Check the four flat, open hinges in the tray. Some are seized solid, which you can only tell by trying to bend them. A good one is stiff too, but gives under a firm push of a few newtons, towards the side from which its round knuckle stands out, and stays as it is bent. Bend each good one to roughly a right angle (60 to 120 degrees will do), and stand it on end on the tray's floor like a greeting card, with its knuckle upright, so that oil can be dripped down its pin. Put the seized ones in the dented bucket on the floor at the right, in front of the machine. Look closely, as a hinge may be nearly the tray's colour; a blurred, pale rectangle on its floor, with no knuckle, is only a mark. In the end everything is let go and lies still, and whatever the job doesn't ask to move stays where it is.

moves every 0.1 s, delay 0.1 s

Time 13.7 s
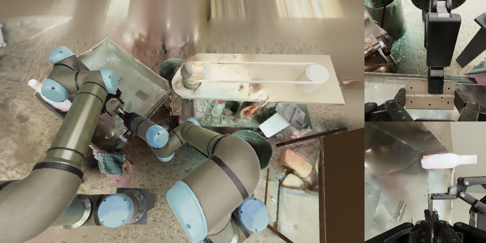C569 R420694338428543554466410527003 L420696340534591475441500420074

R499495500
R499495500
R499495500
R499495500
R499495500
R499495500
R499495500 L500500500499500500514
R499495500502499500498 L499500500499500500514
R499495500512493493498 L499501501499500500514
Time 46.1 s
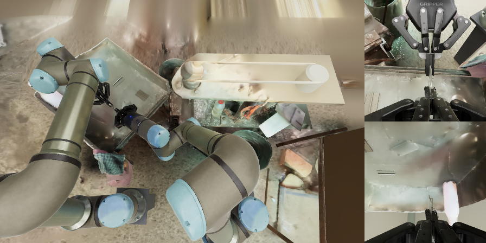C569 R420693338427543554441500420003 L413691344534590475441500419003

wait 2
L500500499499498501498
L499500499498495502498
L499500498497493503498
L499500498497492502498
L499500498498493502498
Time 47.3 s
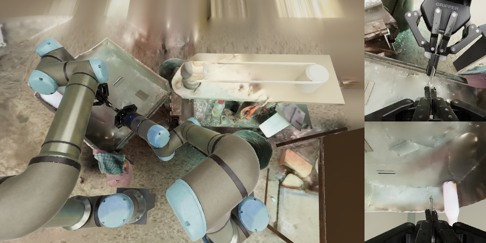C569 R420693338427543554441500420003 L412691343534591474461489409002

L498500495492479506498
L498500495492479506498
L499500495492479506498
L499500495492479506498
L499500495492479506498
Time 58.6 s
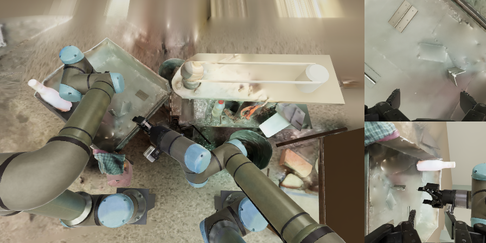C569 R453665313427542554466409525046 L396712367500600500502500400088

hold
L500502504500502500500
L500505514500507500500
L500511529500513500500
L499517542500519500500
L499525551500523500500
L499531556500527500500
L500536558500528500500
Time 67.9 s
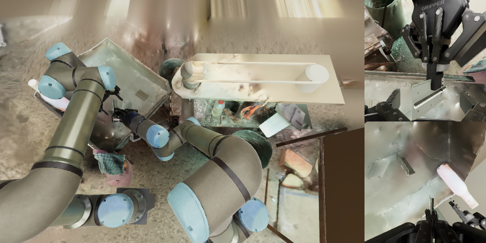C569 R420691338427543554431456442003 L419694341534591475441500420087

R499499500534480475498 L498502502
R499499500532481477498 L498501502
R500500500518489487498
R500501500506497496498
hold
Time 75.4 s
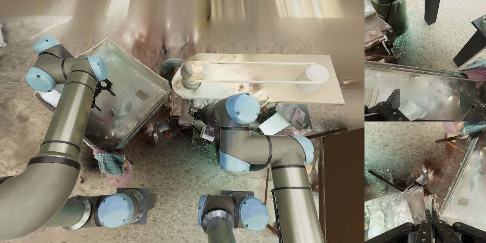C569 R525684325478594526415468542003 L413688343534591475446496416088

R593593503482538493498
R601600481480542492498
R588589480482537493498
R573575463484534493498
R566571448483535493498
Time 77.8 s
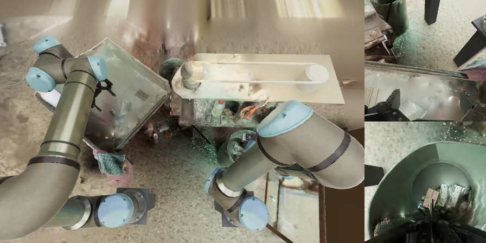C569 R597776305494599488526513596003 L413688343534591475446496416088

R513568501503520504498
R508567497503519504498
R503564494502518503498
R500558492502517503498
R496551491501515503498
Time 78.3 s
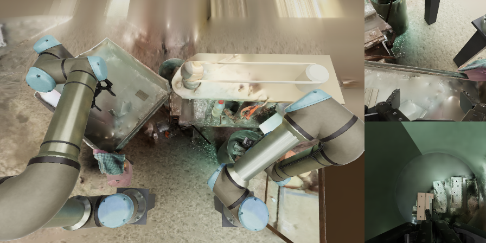C569 R600805304486599495552512584003 L413688343534591475446496416088

R495542491502513503498
R494531492501509502498
R497519495501506501498
R499508498
R501502500
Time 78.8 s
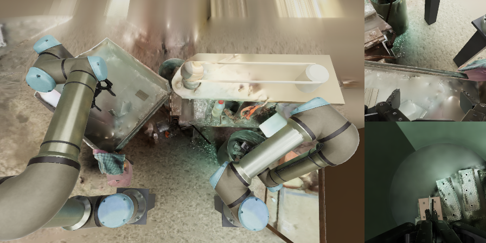C569 R598818301482598499563512577003 L413688343534591475446496416088

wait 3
R500502500
R500502500
R500503500
R500503500
R500503500
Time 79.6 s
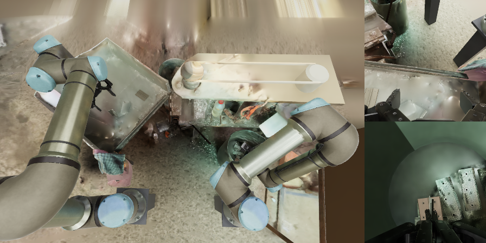C569 R598819301482598499563512577003 L413688343534591475446496416088

R500503500
R500503500
R500503500
R500503500
R500503500
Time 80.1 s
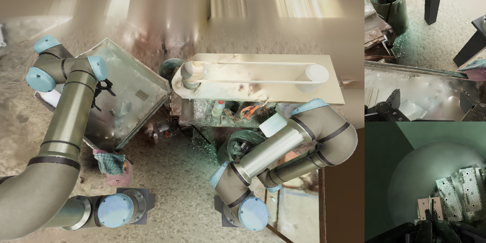C569 R598820301482598499563512577003 L413688343534591475446496416088

R500503500
R500503500
R500503501
R500503500
R500500500
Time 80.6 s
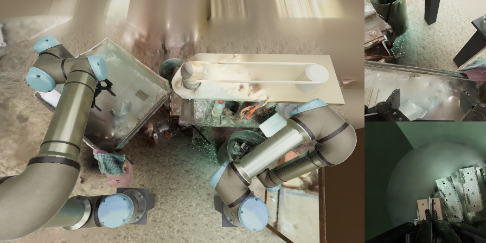C569 R598821301483598499563512577003 L413688343534591475446496416088

R500500500
hold
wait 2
R500500500500500500540
R500500500500500500540
R500500500500500500540
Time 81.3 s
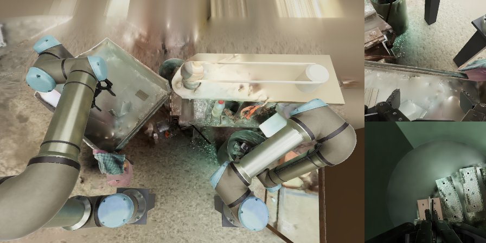C569 R598821301482598499563512577016 L413688343534591475446496416088

R500499500500500500530
R500495500500500500518
R500491500500500500506
R498477500500499500500
R497466500500498500500
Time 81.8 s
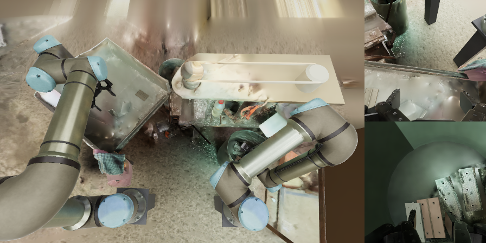C569 R598818301482598499563512577046 L413688343534591475446496416088

R494451500500495499500
R492445500500492499500
R490439500500490499500
R490438500501490500500
R489437500501490499500
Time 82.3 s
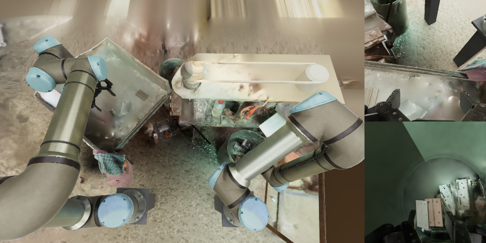C569 R594793301484599497554511583046 L413688343534591475446496416088

R489437500501489499500
R488437500500489499500
R489437499500489499500
R484439498503489499500
R479442497505489498500
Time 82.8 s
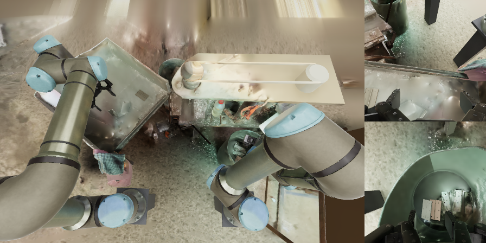C569 R589764301486599496539509592046 L413688343534591475446496416088

R470446495509488498500
R465449494510487498500
R461451492512487499500
R460451493513487499500
R460451492513487498500
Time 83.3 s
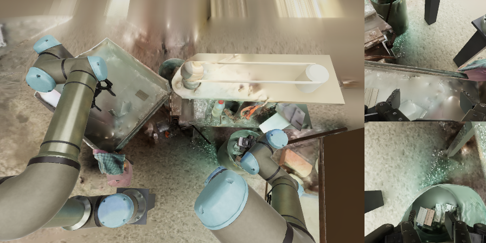C569 R575742299487599508522495597046 L413688343534591475446496416088

R460451492513487498500
R460451492513487498500
R461450493513487498500
R461450494513487498500
R460450493513487498500
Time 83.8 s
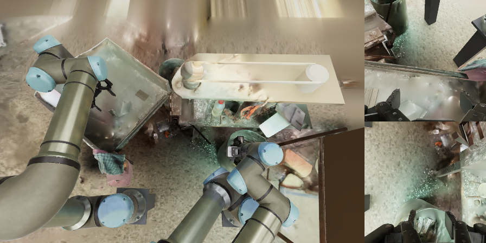C569 R555718295486595527499473596046 L413688343534591475446496416088

R458453498514488500500
R455455501514489501500
R451460508514490504500
R449462511515491506500
R448464514515491507500
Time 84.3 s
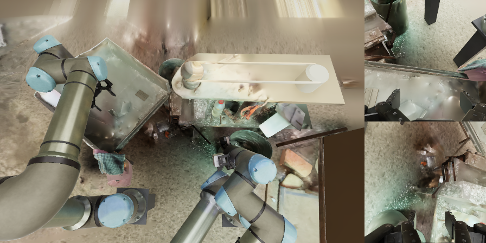C569 R534698296477587544485452586046 L413688343534591475446496416088

R448463514515492507500
R447464514515491507500
R447466513515491508500
R447466513515491508500
R446466513514491508500
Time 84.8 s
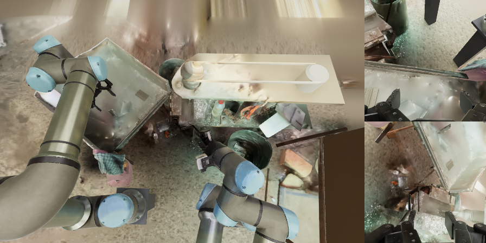C569 R510681302461570560481430569046 L413688343534591475446496416088

R449468513513492507500
R451470512513492507500
R464478509510494505500
R475484506507496504500
R489493503503499501500
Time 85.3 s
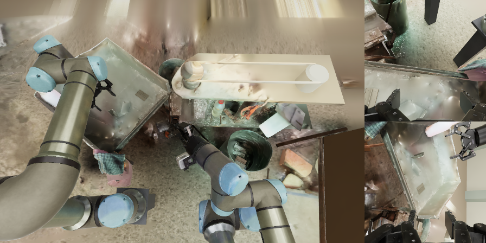C569 R491668307448554566481417552046 L413688343534591475446496416088

R495496502
hold
hold
hold
hold
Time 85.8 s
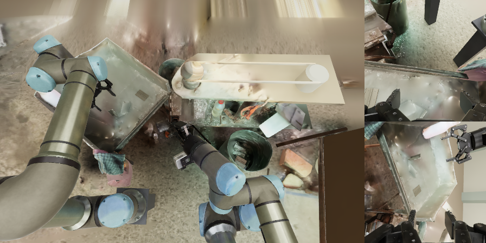C569 R490667308448553567481416552046 L413688343534591475446496416088

L500501501
L501503503499498501500
L501507506498495503500
L502511510498492505500
L503515514498490506500
L504519516497488507500
L505522518497486508500
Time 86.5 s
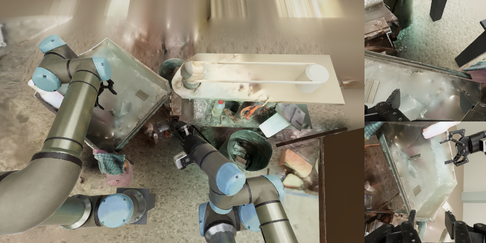C569 R490667308448553567481416552046 L413693348530592476458491410088

L506524520497485509500
L508526521497483510500
L509528523497481510500
L510530524497479510500
L510531525498478510500
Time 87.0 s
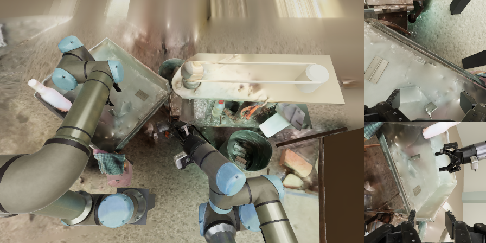C569 R490667308448553567481416552046 L417704358522595480487482402088

L512532524499477511500
L513532524500477511500
L514532524500476510500
L514531523500476509500
L514531522501476509500
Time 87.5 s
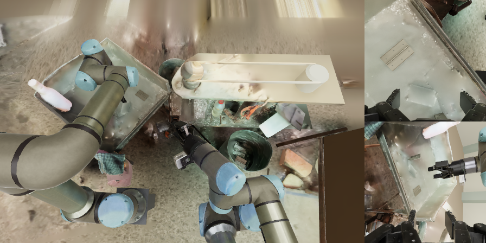C569 R490667308448553567481416552046 L422718370513598486526483405088

L515530521502477508500
L515529520503477508500
L515527517503478507500
L514526516503479506500
L513524514503480505500
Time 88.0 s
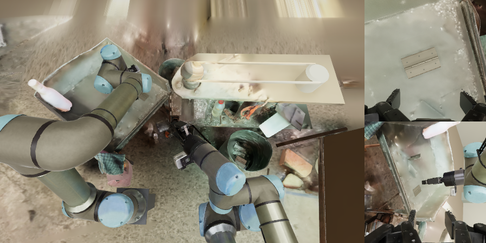C569 R490667308448553567481416552046 L429730379505600494560492420088

L513521513503482504500
L512518510503484503500
L510516509503487502500
L508513506502489502500
L506510504501492502500
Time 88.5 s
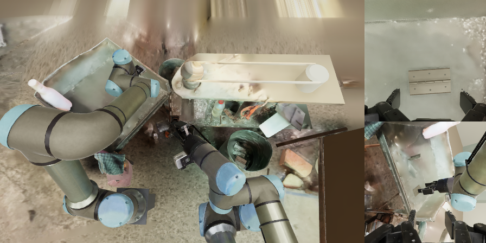C569 R490667308448553567481416552046 L434738384501600499577499437088

L504507502501495501500
L501504501
L500502500
hold
hold
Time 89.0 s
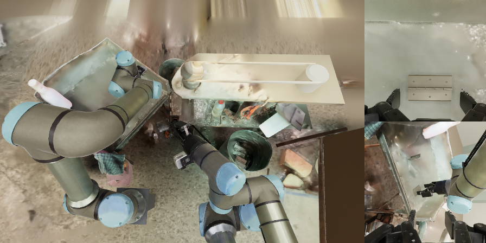C569 R490667308448553567481416552046 L435739385500600500580500440088

hold
L501507501
L503517503
L504521505
L503514503
L501505501
hold
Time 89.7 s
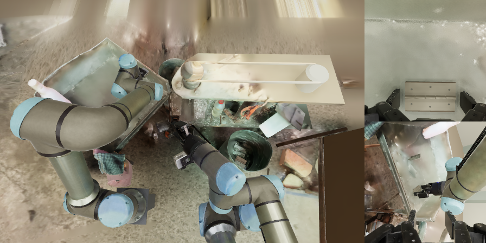C569 R490667308448553567481416552046 L436745386500600500580500440088

hold
hold
L501500500500501500460
L501500500500501500460
L500500500500501500460
L500500500500500500460
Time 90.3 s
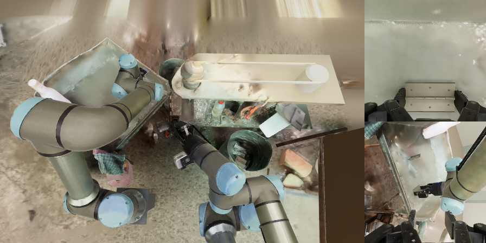C569 R490667308448553567481416552046 L436745386500600500580500440074

L500500500500500500460
L500500500500500500460
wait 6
L500496500
L500492500
L499484496500504499490
L498477494500507498490
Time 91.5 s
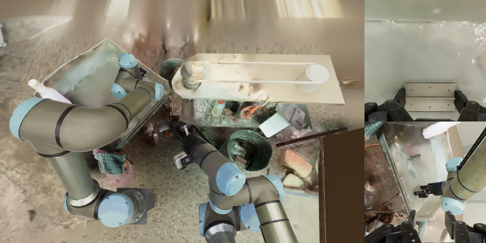C569 R490667308448553567481416552046 L436743385500600500579500439074

L495474487500513496490
L494476483501516495490
L493477480501520493490
L493478480501520493490
L493478479501521493490
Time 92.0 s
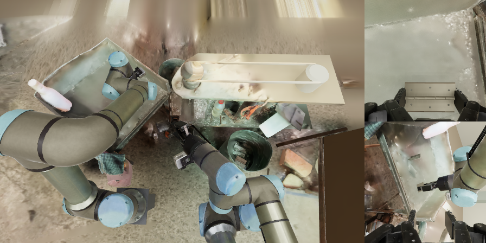C569 R490667308448553567481416552046 L433733378509600499560494421074

L493478478501521494490
L493478478501521493490
L492478479501521493490
L492478479501521493490
L493478479501521494490
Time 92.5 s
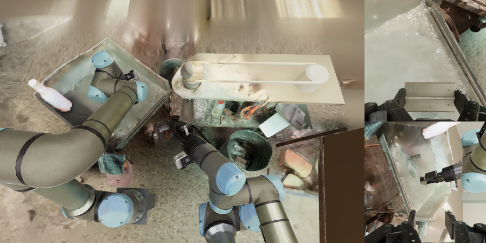C569 R490667308448553567481416552046 L430724369518598497533491406074

L493478478501520494490
L493478478501520493490
L492478478501521493490
L493478478501521493490
L493477479502521493490
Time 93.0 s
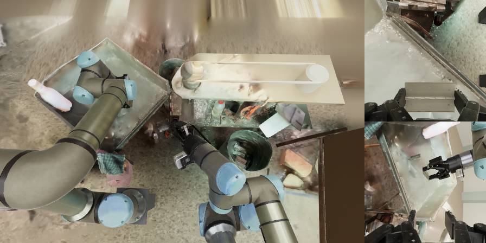C569 R490667308448553567481416552046 L427714358526596490496490401074

L493477479502520493490
L492477480502521493490
L493477480501521494490
L493477480501521494490
L493477479501520494490
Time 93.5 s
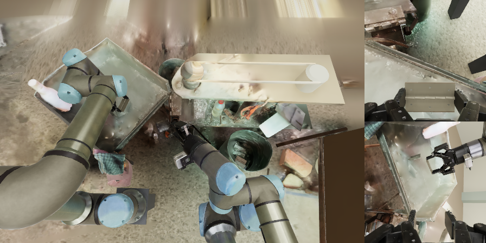C569 R490667308448553567481416552046 L424705349531593482466494406074

L492478480501519493490
L493479481501518494490
L495484487501514495490
L497489491501510497490
L498494497501504499490
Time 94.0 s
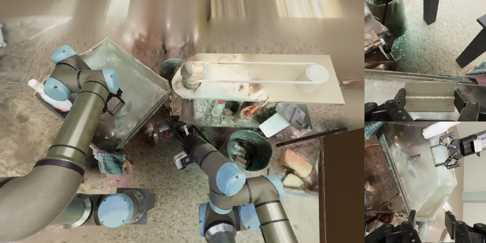C569 R490667308448553567481416552046 L421697341534591474441499419074

L499497498
L500498500
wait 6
R499499501
R495496506501498500500
R488492513501497500500
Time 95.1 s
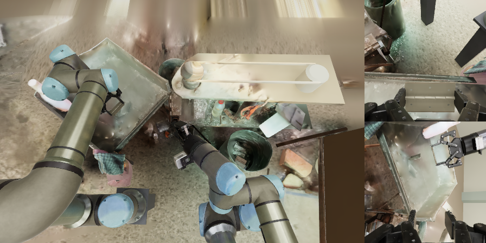C569 R489667308448553567481416551046 L420696340533591474440499420074

R480489521502495499500
R472489527503494499500
R465491533504493499500
R456496537505492499500
R448502539505491499500
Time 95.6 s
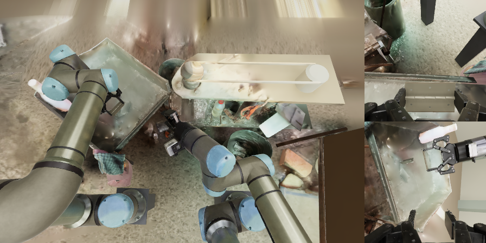C569 R478663319443551564476414546046 L420696340533591474440499420074

R440510538505491499500
R434519535505491499500
R430528530505491499500
R429536523505491500500
R430541516504492500500
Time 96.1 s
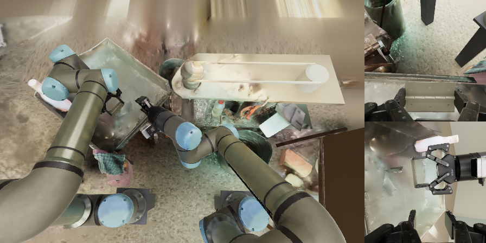C569 R447672337434546559469411534046 L420696340533591474440499420074

R435544509504493500500
R442543503503494500500
R453539499503494501500
R464531497502496501500
R478520497501497501500
